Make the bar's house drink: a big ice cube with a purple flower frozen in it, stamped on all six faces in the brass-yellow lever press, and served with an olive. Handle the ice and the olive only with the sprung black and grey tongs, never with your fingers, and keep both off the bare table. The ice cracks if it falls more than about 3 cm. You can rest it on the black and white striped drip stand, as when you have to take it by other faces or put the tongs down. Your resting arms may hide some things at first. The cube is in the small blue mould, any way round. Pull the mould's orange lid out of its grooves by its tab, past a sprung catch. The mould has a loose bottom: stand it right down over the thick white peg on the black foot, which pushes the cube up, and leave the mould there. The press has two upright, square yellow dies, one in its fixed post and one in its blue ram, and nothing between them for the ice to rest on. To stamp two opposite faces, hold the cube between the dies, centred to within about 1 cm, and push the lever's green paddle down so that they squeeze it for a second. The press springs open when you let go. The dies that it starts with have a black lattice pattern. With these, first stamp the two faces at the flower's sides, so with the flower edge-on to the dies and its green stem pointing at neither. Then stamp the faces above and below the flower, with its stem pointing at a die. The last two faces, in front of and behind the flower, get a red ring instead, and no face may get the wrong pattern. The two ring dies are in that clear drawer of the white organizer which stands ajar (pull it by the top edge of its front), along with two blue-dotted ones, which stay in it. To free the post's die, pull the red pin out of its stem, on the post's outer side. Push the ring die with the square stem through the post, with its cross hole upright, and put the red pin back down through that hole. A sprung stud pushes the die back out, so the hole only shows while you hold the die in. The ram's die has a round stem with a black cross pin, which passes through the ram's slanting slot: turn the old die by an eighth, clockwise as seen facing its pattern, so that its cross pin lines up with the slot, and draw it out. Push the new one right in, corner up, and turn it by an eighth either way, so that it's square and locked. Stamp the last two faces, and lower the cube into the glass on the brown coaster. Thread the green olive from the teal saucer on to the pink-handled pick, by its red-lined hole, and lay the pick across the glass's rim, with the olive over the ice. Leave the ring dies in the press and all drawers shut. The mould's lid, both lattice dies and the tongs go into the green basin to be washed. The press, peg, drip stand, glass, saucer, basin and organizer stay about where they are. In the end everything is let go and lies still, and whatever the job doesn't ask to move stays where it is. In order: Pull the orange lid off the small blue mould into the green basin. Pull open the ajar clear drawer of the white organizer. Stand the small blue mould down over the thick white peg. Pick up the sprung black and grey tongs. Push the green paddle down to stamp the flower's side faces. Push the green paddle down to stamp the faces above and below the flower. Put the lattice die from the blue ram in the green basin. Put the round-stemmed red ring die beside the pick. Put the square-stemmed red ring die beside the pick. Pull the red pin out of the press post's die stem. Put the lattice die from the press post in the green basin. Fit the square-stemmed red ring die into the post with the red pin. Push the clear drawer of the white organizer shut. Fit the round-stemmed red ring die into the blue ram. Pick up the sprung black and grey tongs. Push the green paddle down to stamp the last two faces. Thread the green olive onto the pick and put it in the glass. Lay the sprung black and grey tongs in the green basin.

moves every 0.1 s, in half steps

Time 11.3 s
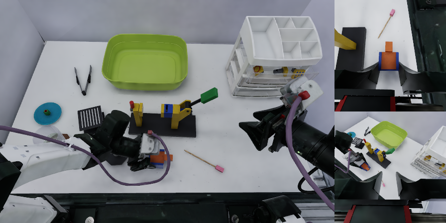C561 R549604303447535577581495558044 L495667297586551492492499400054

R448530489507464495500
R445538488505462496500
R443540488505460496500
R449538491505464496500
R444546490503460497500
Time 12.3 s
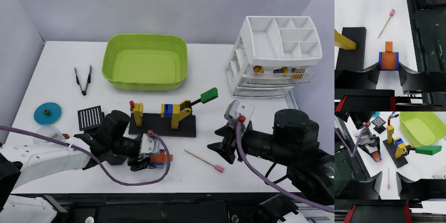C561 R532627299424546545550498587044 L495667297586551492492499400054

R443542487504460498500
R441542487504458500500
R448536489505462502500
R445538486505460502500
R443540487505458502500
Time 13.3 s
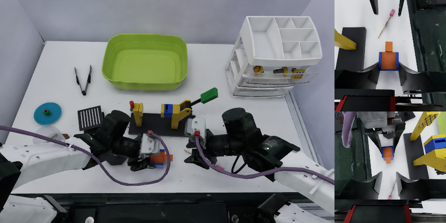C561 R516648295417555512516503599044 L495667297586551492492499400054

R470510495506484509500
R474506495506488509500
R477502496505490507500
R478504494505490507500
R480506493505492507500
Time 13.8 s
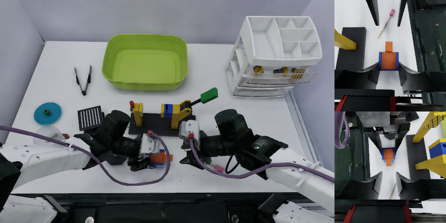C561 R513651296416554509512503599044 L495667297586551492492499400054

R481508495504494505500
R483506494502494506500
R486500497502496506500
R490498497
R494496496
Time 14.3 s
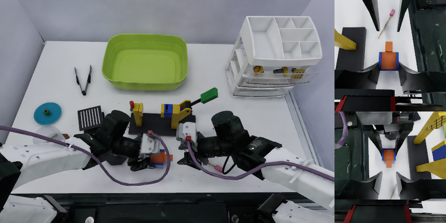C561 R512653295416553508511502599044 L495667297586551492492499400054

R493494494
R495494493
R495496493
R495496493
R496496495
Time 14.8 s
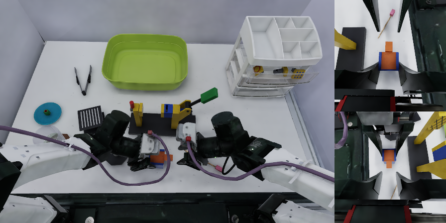C561 R511653295415552508511502599044 L495667297586551492492499400054

R497494497
R497494499
R499494498
R499496498
R499496498
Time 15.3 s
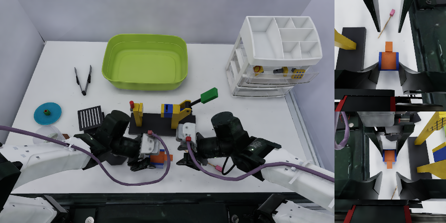C561 R511652295415552508510502599044 L495667297586551492492499400054

hold
hold
hold
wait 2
R494500502502500499500
R488500503504498500500
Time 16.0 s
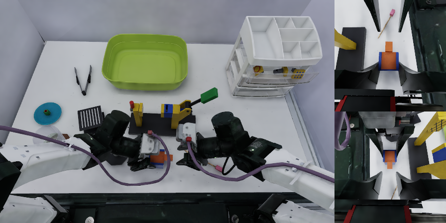C561 R510652294414551507509501600044 L495667297586551492492499400054

R484502504505498502500
R482504509507500501500
R481514512
R483526511
R484534513501506497500
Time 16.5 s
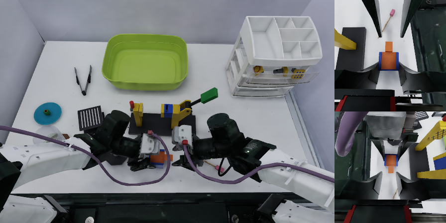C561 R507652294413549505506499600044 L495667297586551492492499400054

R486536514501506497500
R489526515503508497500
R490522517504508498500
R492520516504508498500
R492524516503506497500
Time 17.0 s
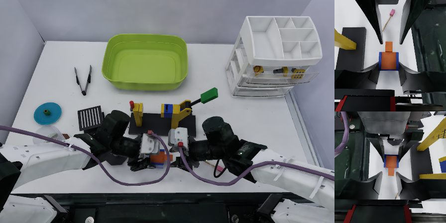C561 R504656294413548506506499600044 L495667297586551492492499400054

R495524515500506496500
R493522516503506497500
R493522516503506497500
R493522514503506497500
R496520512502506495500
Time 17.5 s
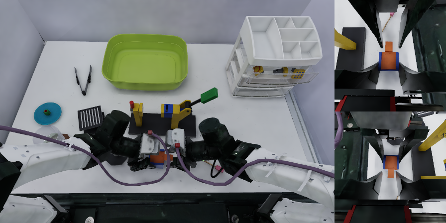C561 R503658294413548505506499600044 L495667297586551492492499400054

R501516513502508495500
R503512512503508497500
R503512512500508496500
R503512512500506496500
R502510510500506496500
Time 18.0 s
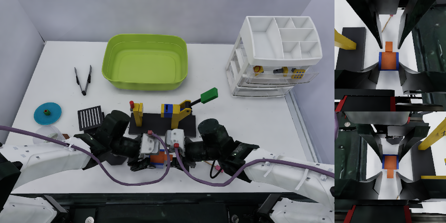C561 R503659295413549507508499600044 L495667297586551492492499400054

R501508508
R500500506
R499498503
hold
hold
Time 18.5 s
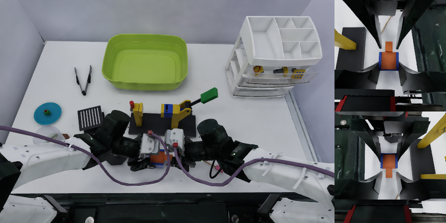C561 R503660296414551509509498600044 L495667297586551492492499400054

hold
R498498501501498502460
R498498501501498502460
R498498501501498502468
R498498501501498502481
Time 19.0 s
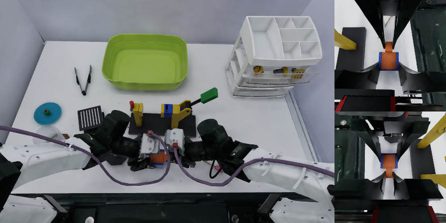C561 R503660296414550509509498600019 L495667297586551492492499400054

R498498501501498502481
R500498500501498502481
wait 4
R514498498
R530498499500500500490
R544500497
R556500495
R550502497
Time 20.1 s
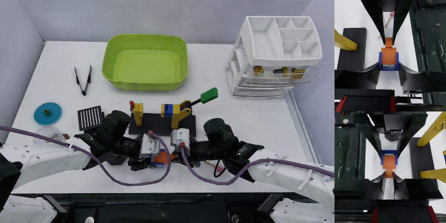C561 R508660296413549508509499600019 L495666297586551493492500400054

R545502495
R539502495
R541502494 L498500496
R536502494 L500500496
R530502494 L500500496
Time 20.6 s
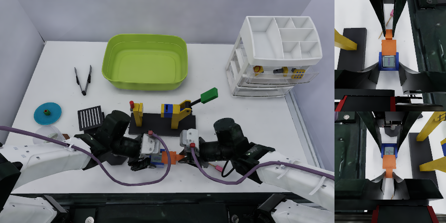C561 R513660295413549508509499600019 L495666297586551493492500400054

R528502495 L500500496
R529502492
R531502492
R527502493
R521506489
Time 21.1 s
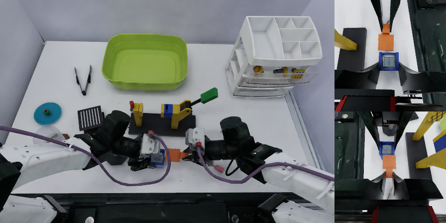C561 R516658297413548511510496599019 L495666297586551493492500400054

R517512482494498496490
R514514481491500495490
R514514481491500495490
R511512485493500494490
R509508490
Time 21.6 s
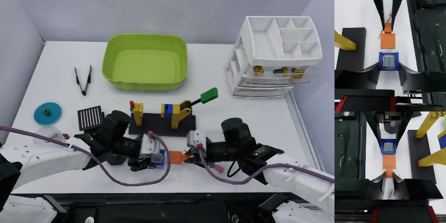C561 R518660295413549509509498600019 L495667297586551492492499400054

R505504496
hold
hold
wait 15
R510482503
R523464504
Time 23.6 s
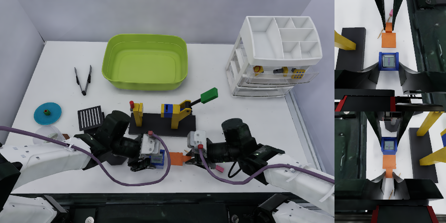C561 R519660295414550509510499600019 L495667297586551492492499400054

R520438513500504500490
R508414520498504501490
R497412519494504502490
R496416517491504499490 L493488503500498500490
R497422514486508497490 L483478507500496500490
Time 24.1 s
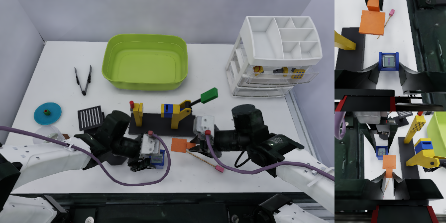C561 R520645301414548515514494599019 L495667297585551492492498400054

R496418517486510497490 L477468507500494500490
R498440512486510497490 L480468510501494497490
R497434525485514495490 L462442518505488496490
R495422541484520493490 L444418521507484495490
R487400568484526493490 L415400526509476494490
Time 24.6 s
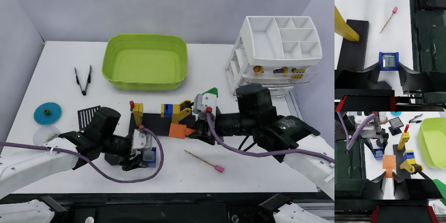C561 R518628308414548519519495598019 L487660298585553499502495400054

R481394586486532493490 L405392526510476494490
R484424582484532492490 L406416514507480495490
R488450576481534490490 L415442502499484498490
R492464570481532490490 L422460495497488499490
R495478547484526492490 L449472492499494498490
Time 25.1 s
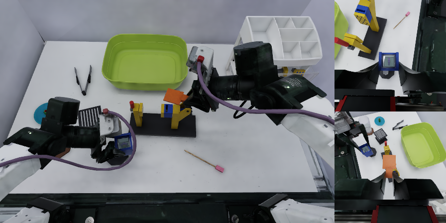C561 R514613325420550532536497593019 L468647303583553516521497402054

R491476551487524494490 L455476496503496497490
R489478558487526494490 L456482498506496493490
R482470574490530496490 L444484505506492493490
R485478560491524495490 L460482508510494494490
R485486560490526496490 L484490502510502494490
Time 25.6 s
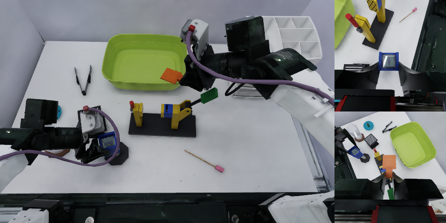C561 R512608338426553541548499588019 L458647303581555523530495405054

R485488564490528496490 L502498499512508493490
R479484582491532495490 L504506500510508494490
R482492563492526497490 L504508500508506493490
R484502562491526495490 L504508498508506493490
R485508564491528495490 L503504501508504493490
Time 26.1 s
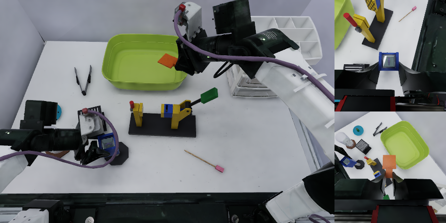C561 R509606351433556549559500580019 L458648303581554522529496404054

R477502583494532496490 L503502503508504493490
R482506563495526498490 L506500504508504493490
R484520562492528497490 L506500504508504493490
R485524564492528497490 L505500502507504495490
R479522582495532498490 L503498503505504496490
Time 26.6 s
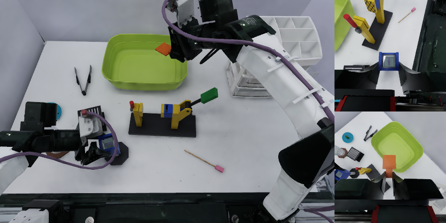C561 R506608365441558557570501571019 L458648303583552522527498404054

R482522561495526498490 L502498504
R485538554494526496490
R486544551494526496490
R481544566497528499490
R485534554499522498490
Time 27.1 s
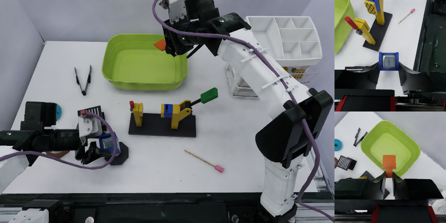C561 R504617376451561562579501562019 L458648303584550522526499404054

R486548546499520498490
R486550545502520499490
R482554551505520502490
R481544544505516502490
R480558542504516500490
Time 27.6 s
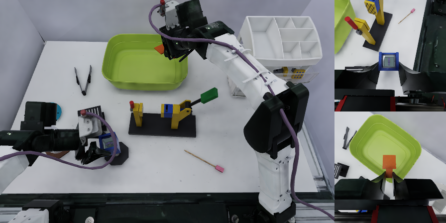C561 R503628383457564564584501555019 L458648303584550522526499404054

R482566542503516501490
R480578547504518500490
R482568535502514499490
R483578528499512498490
R484578524497510497490
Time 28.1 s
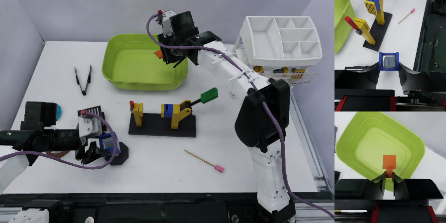C561 R502640389462564566587500550019 L458648303584550522526498404054

R485578521497510499490
R486586519495508498490
R486586514494508496490
R487582512494506496490
R489562509497506497490
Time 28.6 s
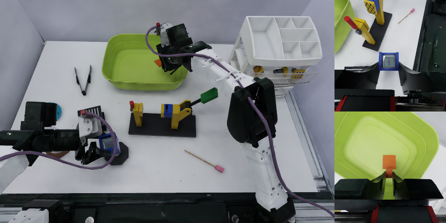C561 R501655391464569563587500549019 L458648303584551522526498404054

R487552510498506496490
R487542510
R487538510501504497490
R487536510
R486534508499504498490
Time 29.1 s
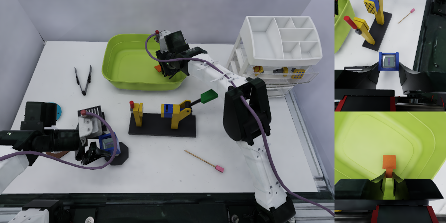C561 R501663391466571562588500548019 L458648303583551522526498404054

R486526508
R487520510
R485514510
R486510512504504500490
R486512512
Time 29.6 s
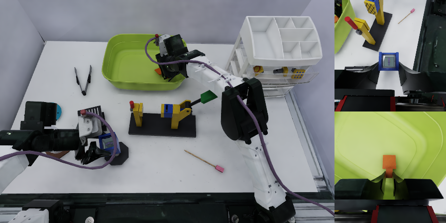C561 R501667392466572560588500548019 L458648303584551522526498404054

R485510510
R485504510
R486502508
R486500508
R488502507
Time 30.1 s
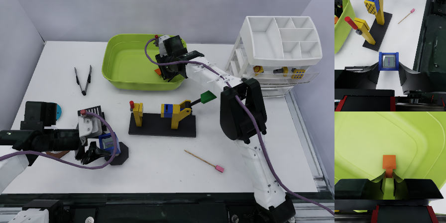C561 R501668392467572561588500548019 L458648303584551522526498404054

R488500507
R493500503
hold
hold
hold
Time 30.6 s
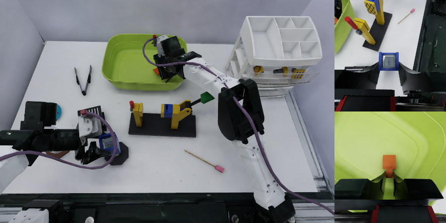C561 R499668393467571562588499547019 L458648303584551522526498404054

hold
R503500501498500501540 L504500505
R503500501498500501540 L506500510
R503500501498500501538 L508502519
L509502527
R503480497500500500500 L508500531
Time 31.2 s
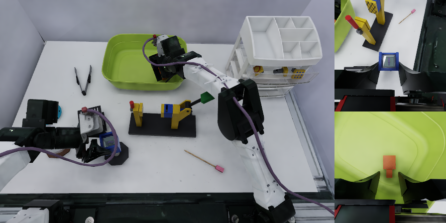C561 R499668393467571563588499547059 L459649305584551521527496404054

R504460494503500501500 L509498533
R504432490506500504500 L509498533507500501490
R508402488509500505500 L508498531507500501490
R508396488510500504500 L508500525505500502490
R509372485512500508500 L506498526
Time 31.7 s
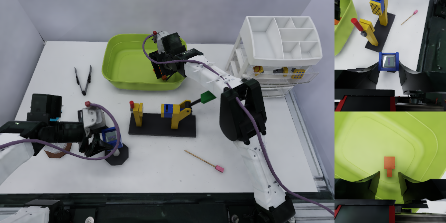C561 R499661393466569565588500547059 L460649309584551521527496404054

R511368480514500507500 L509498527
R514392477509500505500 L507498523505500502490
R532402472504508505500 L508500525507500501490
R551410471500516506500 L508500525507500501490
R556424469496520506500 L508500525
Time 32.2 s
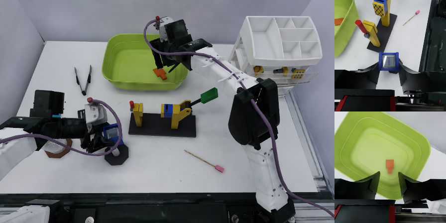C561 R500646391465563569590501545059 L460649312583551521527496404054

R569424463495528509500 L509498527
R585422464494536511500 L509498527
R580440463491534510500 L508498525
R584438462491538510500 L508498525
R585438459489540511500 L509498527
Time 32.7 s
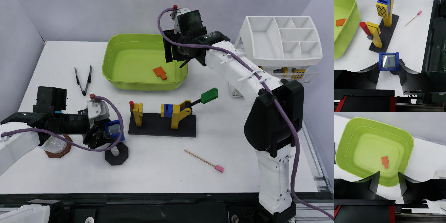C561 R511635388474563573596508528059 L461649315583551521527496404054

R574454459489534509500 L508498525
R581450454489536509500 L508498525
R586446452487540512500 L509500527
R578458453488534507500 L507498523
R584450451489538509500 L509500527
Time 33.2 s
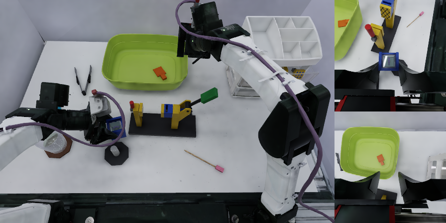C561 R523627384484566574598516507059 L461650318583551521527496404054

R587450449487540510500 L509498527
R577464450486534508500 L508498525
R585460448486538508500 L508498525
R589456447487540510500 L511498526
R575460450488534507500 L510498524
